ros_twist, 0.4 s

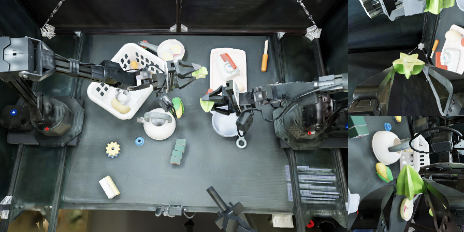R 21 -98 176, -2 91 -41, 26 40 88, 40. L 116 -63 212, 16 -98 -7, -1 7 -100, 45. Camera -279 -2 925, 32 2 -95, 2 -100 -1

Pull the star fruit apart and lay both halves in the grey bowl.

right_twist: {linear: {x: -0.014, y: -0.045, z: -0.060}, angular: {x: -0.40, y: 0.45, z: -0.37}}
right_gripper: {position: 0.000}
left_twist: {linear: {x: 0.000, y: 0.000, z: 0.000}, angular: {x: 0.00, y: 0.00, z: 0.00}}
left_gripper: {position: 0.000}
